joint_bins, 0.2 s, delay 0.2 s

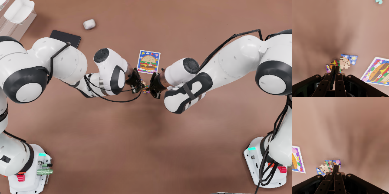R joints 29 29 28 -136 19 187 122, 316 -17 34, 10 41 -91, -99 1 -10, 0. L joints -35 31 -24 -127 -47 175 -98, 338 18 29, 0 -42 -91, 100 3 -2, 0. Camera -187 17 1302, 34 -1 -94, -3 -100 0

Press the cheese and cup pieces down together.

128 128 128 128 129 128 127 1 128 128 128 128 128 128 128 1
